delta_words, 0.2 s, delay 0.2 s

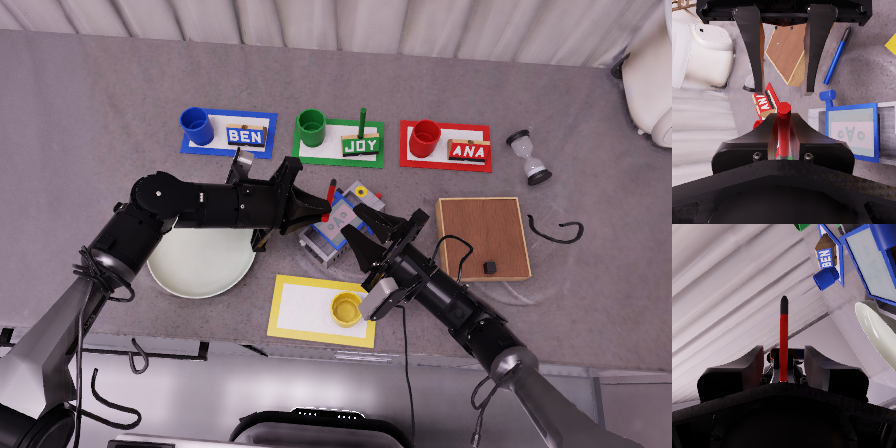R 34 593 227, -73 0 69, -38 83 -40, 39. L -20 573 238, 86 49 17, -39 82 -41, 9. Camera 762, 1 94 35, 100 -1 0

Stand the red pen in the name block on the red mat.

R left 15 up 1 away 16 tipaway 0 open 1 L right 0 close 9
